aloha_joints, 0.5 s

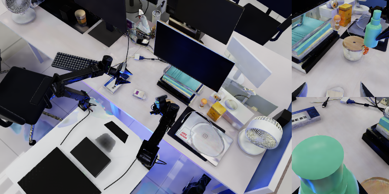R joints 12 70 43 -10 -43 -27, 300 -118 177, 40 79 -46, 88 -47 -2, 46. L joints -12 60 42 -7 45 19, 288 121 235, 48 -83 -30, -86 -51 2, 60. Camera -294 -482 1535, 37 29 -88, 66 -75 3
[-0.209, 1.046, 0.742, -0.114, 0.789, 0.327, 0.69, 0.210, 1.217, 0.749, -0.178, -0.748, -0.480, 0.52]

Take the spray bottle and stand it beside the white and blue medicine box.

[-0.266, 1.216, 0.975, -0.378, 0.917, 0.542, 0.69, 0.388, 1.414, 0.911, -0.169, -0.830, -0.561, 0.01]
